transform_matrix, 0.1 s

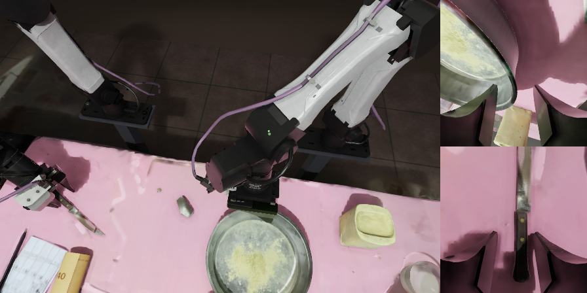R 276 -346 22, 24 55 -80, 90 -44 -3, 45. L 230 148 56, 28 4 -96, -96 1 -28, 45. Camera 409 71 637, -48 -8 -87, -17 99 0
right matrix: 0.374 0.895 0.243 0.276 0.709 -0.445 0.547 -0.346 0.597 -0.032 -0.801 0.022; gripper: 0.045
left matrix: 0.004 -0.959 0.282 0.230 -0.999 0.009 0.044 0.148 -0.045 -0.282 -0.958 0.056; gripper: 0.045

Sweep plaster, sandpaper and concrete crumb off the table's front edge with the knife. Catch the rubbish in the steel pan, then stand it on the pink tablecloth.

right matrix: 0.354 0.899 0.259 0.283 0.719 -0.439 0.539 -0.348 0.598 -0.005 -0.801 0.013; gripper: 0.044
left matrix: -0.005 -0.955 0.295 0.237 -1.000 0.007 0.006 0.138 -0.007 -0.295 -0.955 0.048
